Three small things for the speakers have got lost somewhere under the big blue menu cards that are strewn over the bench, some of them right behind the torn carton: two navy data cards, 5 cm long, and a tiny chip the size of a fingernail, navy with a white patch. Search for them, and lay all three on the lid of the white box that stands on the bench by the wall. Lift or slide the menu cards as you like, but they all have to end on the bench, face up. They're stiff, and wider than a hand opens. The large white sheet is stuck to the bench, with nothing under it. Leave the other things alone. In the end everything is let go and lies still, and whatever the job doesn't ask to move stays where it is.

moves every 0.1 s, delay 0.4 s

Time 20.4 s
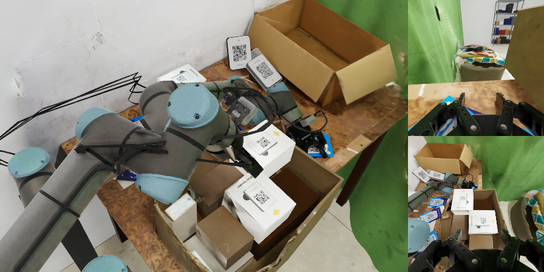C550 R522678382535588531565501424088 L608781455550554432419500441075

L486502518501495501505
L485502518501496501500
L484502518502497502500
L484502518502497502500
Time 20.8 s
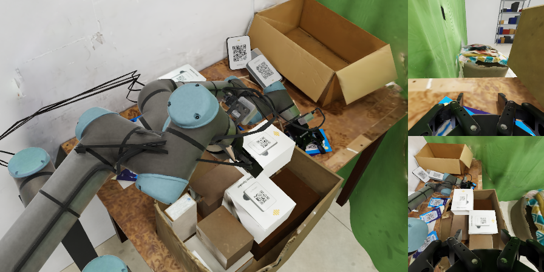C550 R522678382535588531565501424088 L606782458553554435422500437081

L484502519502498502500
L483501519502498502500
L483502519502498502500
L483502519502498502500
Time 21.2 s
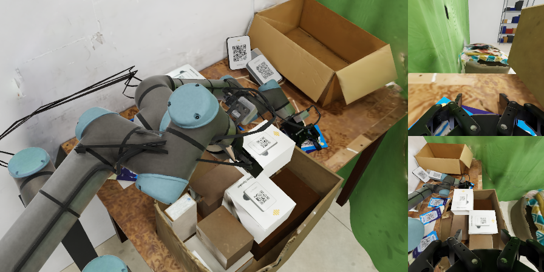C550 R522678382535588531565501424088 L603782462554555437424500435083

L483502519502498502500
L484502519502499502500
L483502519502499502500
L483502518502499502500
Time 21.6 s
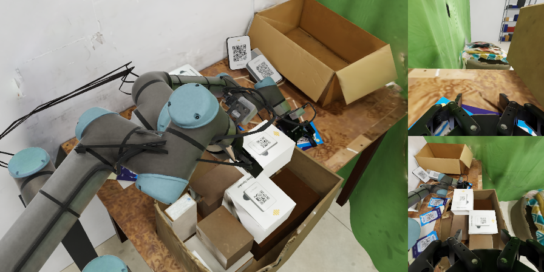C550 R522678382535588531565501424088 L599782466554557438425500434083

L483502518502499503500
L483503518502499503500
L483503519502499503500
L483503519502499503500
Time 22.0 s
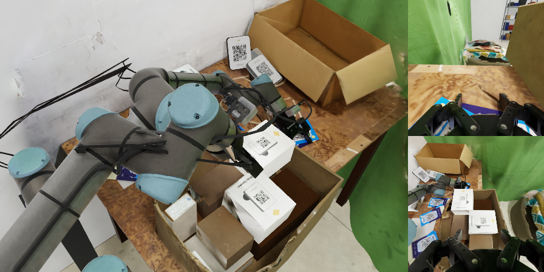C550 R522678382535588531565501424088 L595782471554559440426501433083

L483503519503499503500
L482503520503499503500
L482503520503499503500
L481502520503499504500
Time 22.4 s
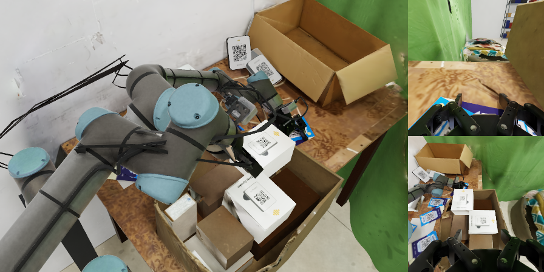C550 R522678382535588531565501424088 L592782474554560441426500433083

L481503520503499504500
L481502520503499504500
L482503519503499504500
L482503519503499504500
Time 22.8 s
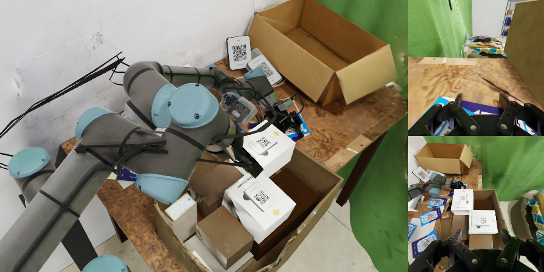C550 R522678382535588531565501424088 L588783479553563443426501432083

L482503519503499504500
L482503519503500504500
L482503519503500504500
L485503516503500503500
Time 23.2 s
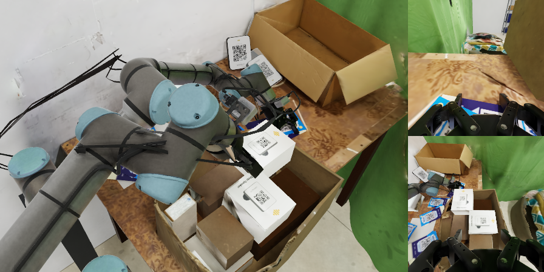C550 R522678382535588531565501424088 L585783482552565445427500432083

L489496511502500502500
L493490506
L499475500
L505461494
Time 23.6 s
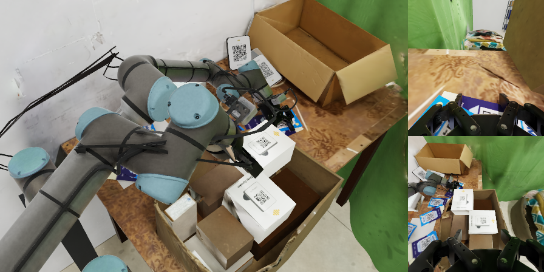C550 R522678382535588531565501424088 L581783486550568447427500432083

L506463494
L506471494
L504482496
L503490497
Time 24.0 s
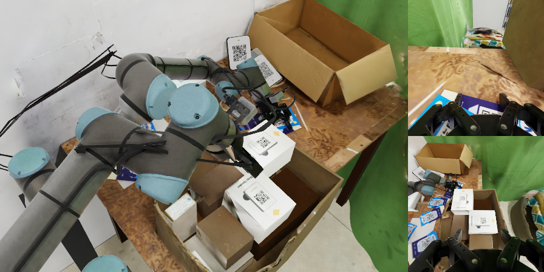C550 R522678382535588531565501424088 L580780487549569447427500432083

L500500500
L500500500
hold
hold
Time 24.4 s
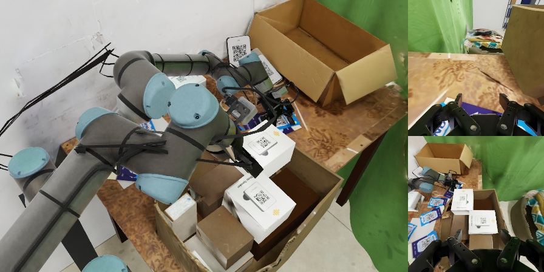C550 R522678382535588531565501424088 L581774486549569447427500432083

hold
hold
hold
hold
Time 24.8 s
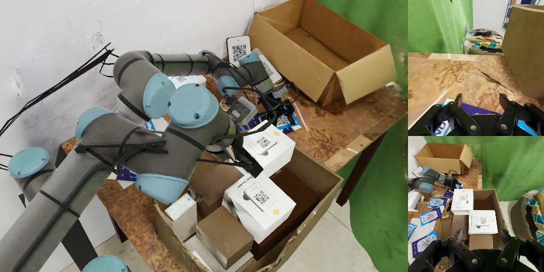C550 R522678382535588531565501424088 L581775486549569447427500432083

L490492503500495506505
L480484506500490513505
L471476509500485518505
L465470511500482522505
L461468511500480524500
L460467512501479525500
L459467511501479526500
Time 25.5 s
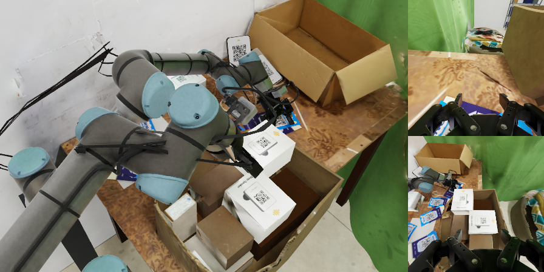C550 R522678382535588531565501424088 L579773486547572450430496428088

L458467512501479526500
L458466511501479526500
L458466511501479526500
L458465511501479526500
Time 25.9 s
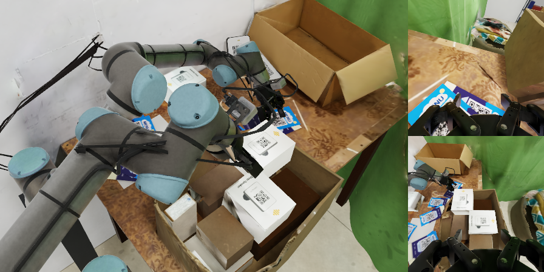C550 R522678382535588531565501424088 L568765490538582458448482417088

L459465511501479525500
L469473508501484519500
L479481505500489513500
L488488502500493507500
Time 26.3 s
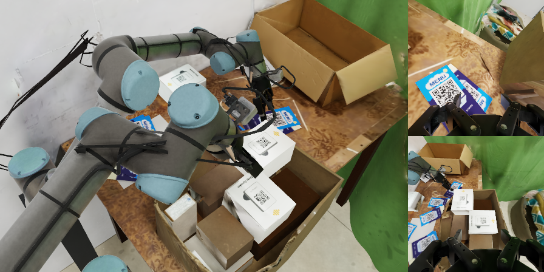C550 R522678382535588531565501424088 L559758492528589463465474410088

L494493501500497504500
L497495500
L499496500
L500497500
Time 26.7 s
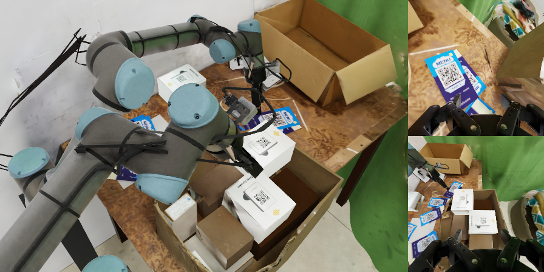C550 R522678382535588531565501424088 L552753494518593467481470406088

hold
hold
hold
hold
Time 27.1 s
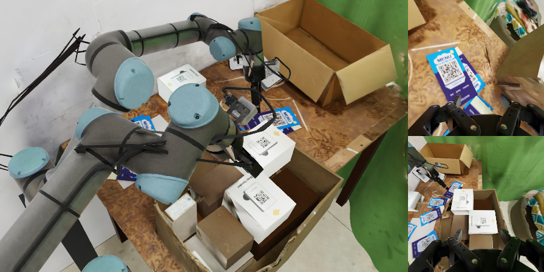C550 R522678382535588531565501424088 L551752494517593467483470406088

L496504499500498501500
L482513495498494506500
L462525490497487514500
L436539482496479523500
L411550474495472532500
L388557465495467539500
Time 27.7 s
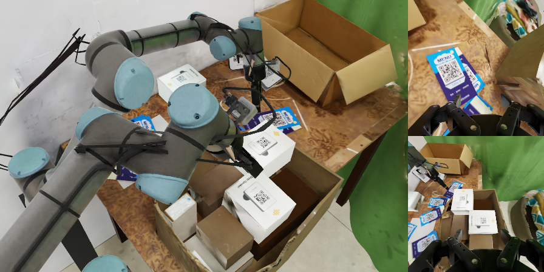C550 R522678382535588531565501424088 L551751494516593467484470406088

L407546470497473532500
L394546464498471536500
L384544458500470539500
L406534465500476531500
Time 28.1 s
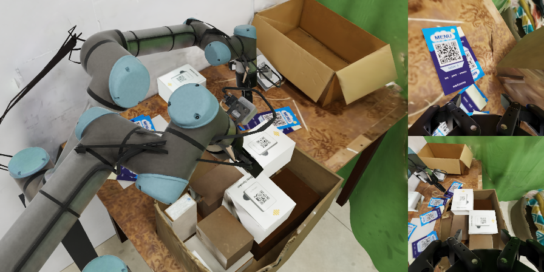C550 R522678382535588531565501424088 L532763488501594465512465407088

L396533459502475534500
L393529456503476535500
L390526454505476535500
L398521456505479533500
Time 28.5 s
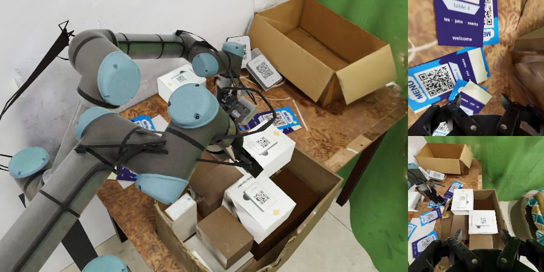C550 R522678382535588531565501424088 L510772480484591462540471413088

L419515465505484526500
L445510476503489517500
L467506486502494510500
L482503493501497505500
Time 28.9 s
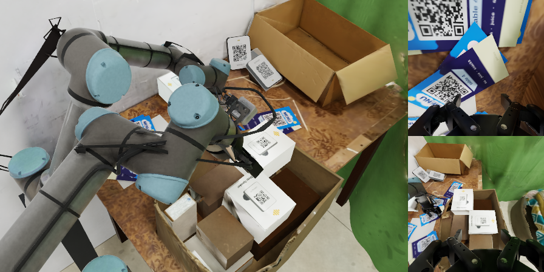C550 R522678382535588531565501424088 L485779470467585460562488422088

L491502496500498503500
L495501498
L497501499
hold
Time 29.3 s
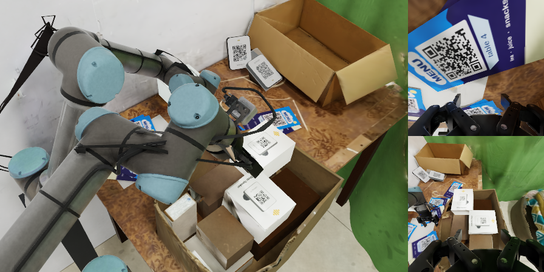C550 R522678382535588531565501424088 L473781465459581459569499428088

hold
hold
hold
hold
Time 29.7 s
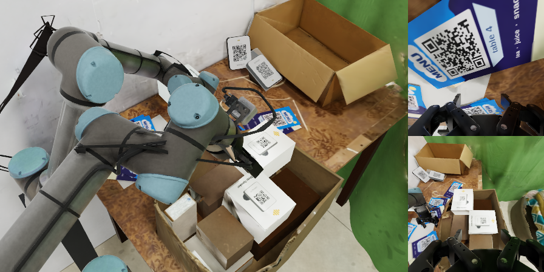C550 R522678382535588531565501424088 L472781464458581459570500429088

L501501499
L501502499
L501502498
L501502498
L501503497
L501503497
L500503497
L500502497
L500502497
L501502497
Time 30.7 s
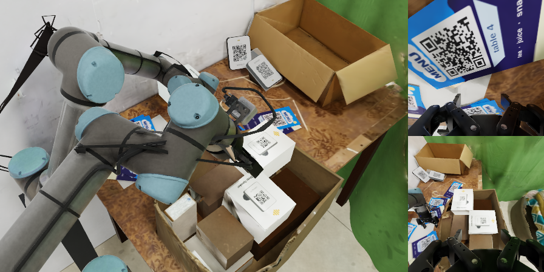C550 R522678382535588531565501424088 L471782464458581458570500429088

L501503497
L501503497
L501503496
L501503497
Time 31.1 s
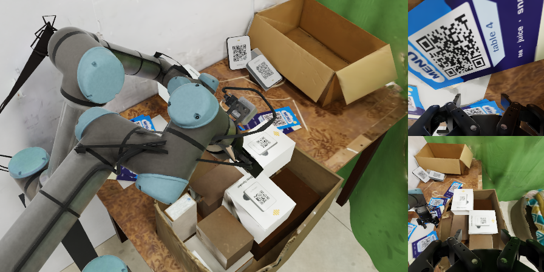C550 R522678382535588531565501424088 L471782463458581458570500429088

L500502498
L500502498
hold
L501501499
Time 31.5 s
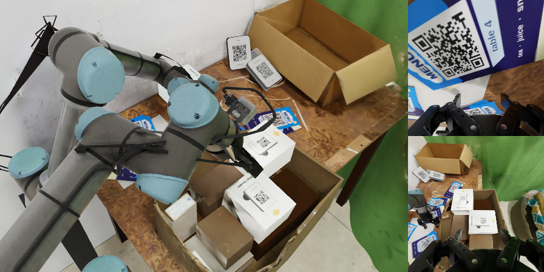C550 R522678382535588531565501424088 L471783463458581458570500429088

L501501499
L501501500
hold
L500501500
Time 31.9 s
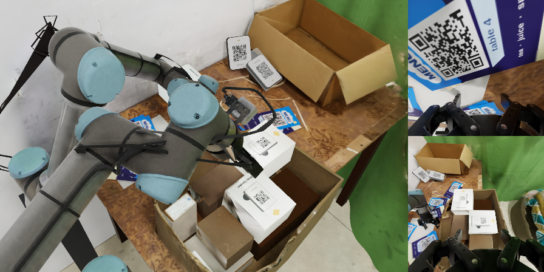C550 R522678382535588531565501424088 L471784462458581458570500429088

L500501500
L500501500
L500502500
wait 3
L500501500
hold
L500501500
L500501500
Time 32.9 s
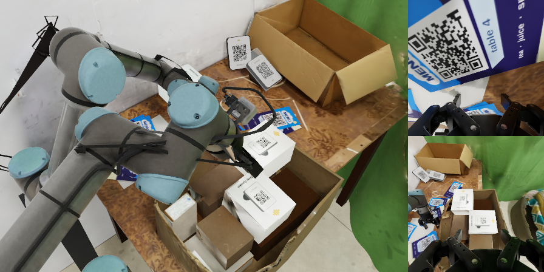C550 R522678382535588531565501424088 L471785462458581458570500429088

L500501500
L500500500
hold
L500499500
L500498500
L500497500
L500496501
L500495501
L500495501
L500496501
L500498501
L500500501
L500501500
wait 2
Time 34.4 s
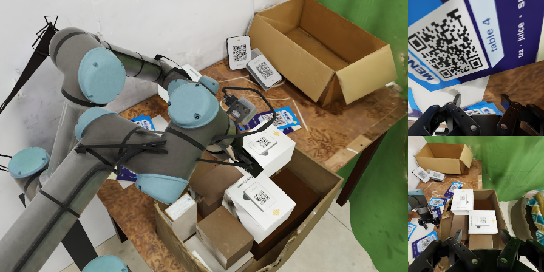C550 R522678382535588531565501424088 L471784462458581458570500429088

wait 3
L504500504
L508500508
L512500512
L514499514
L515499515
L515499516
L516500516
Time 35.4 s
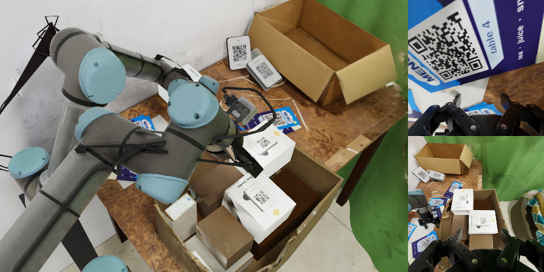C550 R522678382535588531565501424088 L473784463458581459570500429088

L516500516
L516500516
L516500516
L516500517
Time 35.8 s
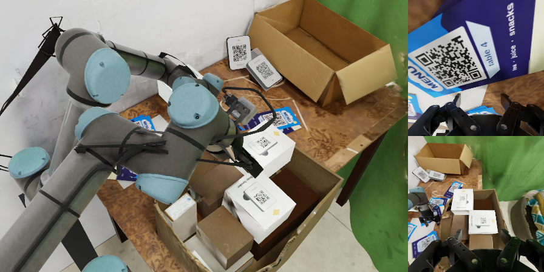C550 R522678382535588531565501424088 L476784466458581459570500429088

L516500517
L516500517
L516500517
L516500517
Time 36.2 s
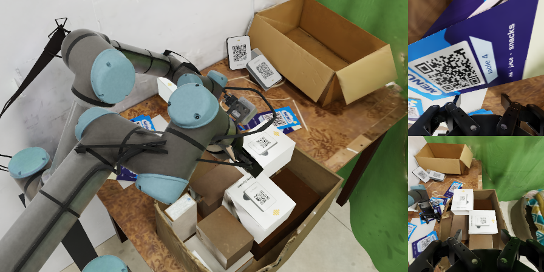C550 R522678382535588531565501424088 L480784470458581459570500429088

L516500517
L516500517
L516500516
L516501516
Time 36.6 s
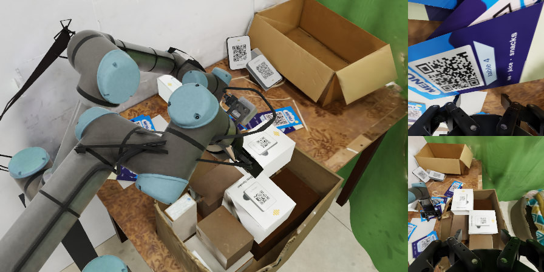C550 R522678382535588531565501424088 L484784474458581459570500429088

L516501516
L516501517
L516501517
L500500500
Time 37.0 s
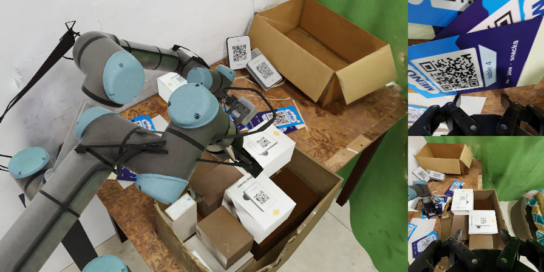C550 R522678382535588531565501424088 L488784478458581459570500429088

hold
L497499497
L496498497
L497497497
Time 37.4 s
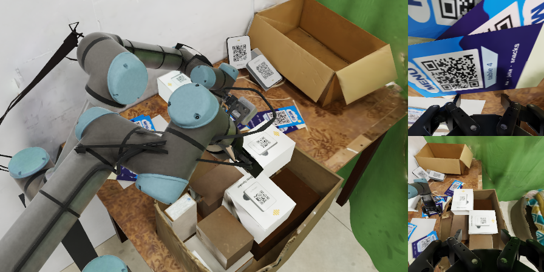C550 R522678382535588531565501424088 L490784480458581459570500429088

L499496499
L500496500
L500497500
L501497500
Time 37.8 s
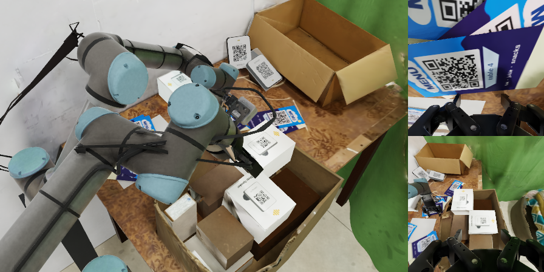C550 R522678382535588531565501424088 L490784479458581459570500429088

L501497501
L501498501
L500498501
hold
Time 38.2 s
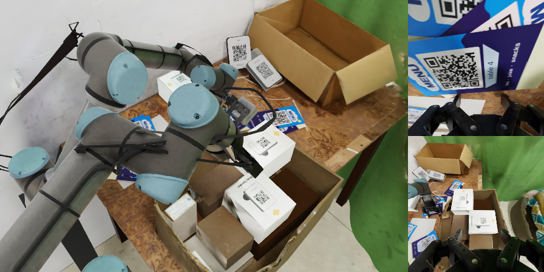C550 R522678382535588531565501424088 L489784479458580458570500429088

hold
hold
hold
hold
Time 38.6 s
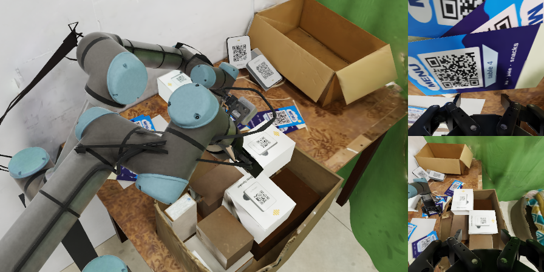C550 R522678382535588531565501424088 L490783479458581459570500429088

L499501495
L498500490
L498501490
L499502491
L499502494
L500502497
L503502501
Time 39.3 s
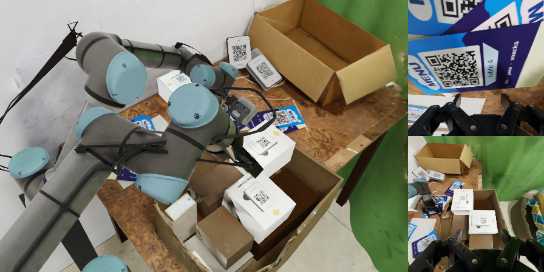C550 R522678382535588531565501424088 L489783478458581458570500429088

L507501504
L510501507
L511502509
L512502510
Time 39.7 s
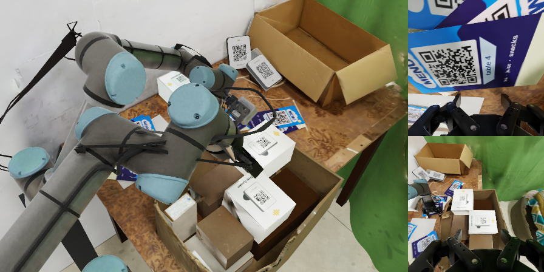C550 R522678382535588531565501424088 L489783477458581458570500429088

L512502510
L513502510
L513502510
L513502510
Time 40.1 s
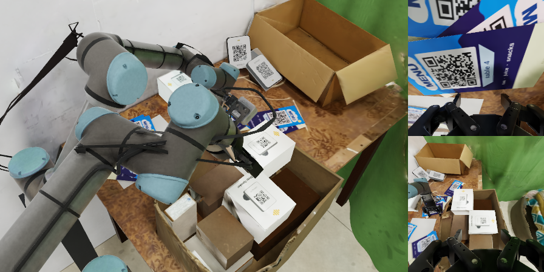C550 R522678382535588531565501424088 L491783479458581459570500429088

L513502510
L513502510
L513502510
L513502510
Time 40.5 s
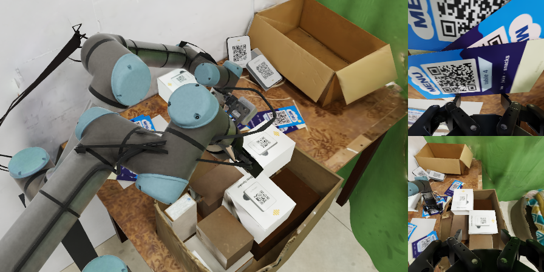C550 R522678382535588531565501424088 L494783482458581459570500429088

L513502510
L513502511
L513502510
L513502510
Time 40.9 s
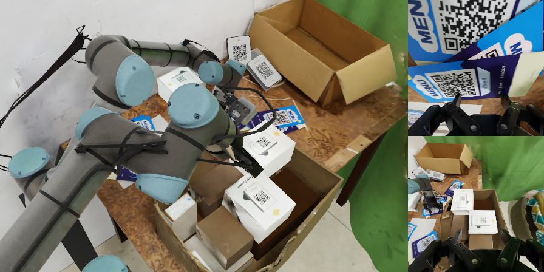C550 R522678382535588531565501424088 L497783485458581459570500429088

L513502510
L513502510
L513502510
L513502511
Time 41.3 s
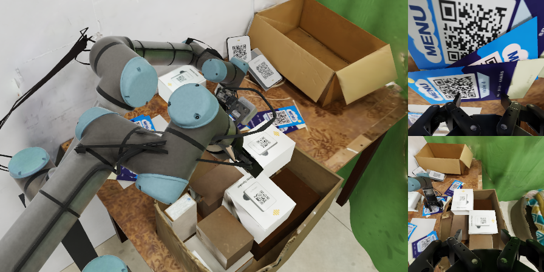C550 R522678382535588531565501424088 L500783487458581459570500429088

L513502511
L513502511
L513503510
L513503510
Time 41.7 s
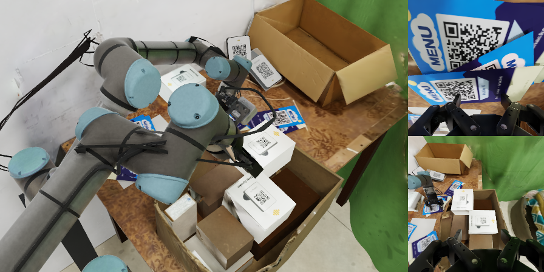C550 R522678382535588531565501424088 L503783490458581459570500429088

L513503510
L509497507
L504491503
L496481495506500494500
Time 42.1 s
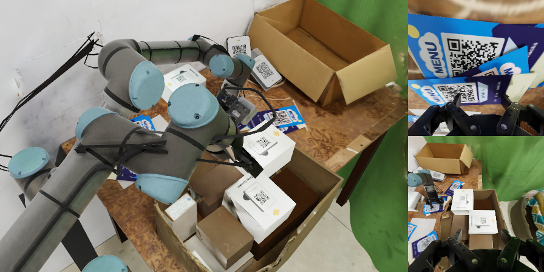C550 R522678382535588531565501424088 L506783493458581459570500429088

L489474489511500489500
L484466485517500483500
L481463482520500480500
L484471484516500483500
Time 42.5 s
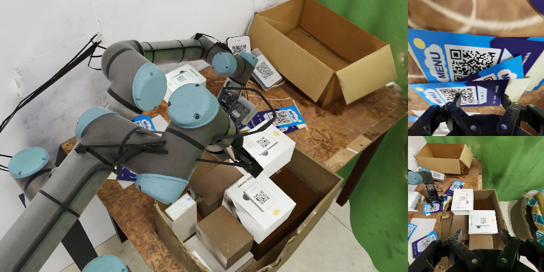C550 R522678382535588531565501424088 L508782494458581459570500429088

L489480488512500488500
L493489493507500493500
L497495496504500497500
L499498498
